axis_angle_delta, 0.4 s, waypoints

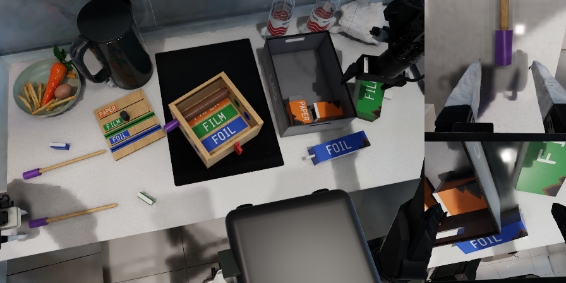R 394 -418 136, 3 0 -100, -38 -93 -1, 96. L 276 493 52, -1 -31 -95, -100 2 0, 43. Camera 162 40 743, 29 -7 -96, -24 -97 0

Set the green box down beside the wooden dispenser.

right position: -1.2 -5.2 -2.3; rotation: -0.03 0.03 -1.00 7.3; gripper: 9.6
left position: 0.0 0.0 0.0; rotation: -0.23 -0.23 0.94 0.1; gripper: 4.4
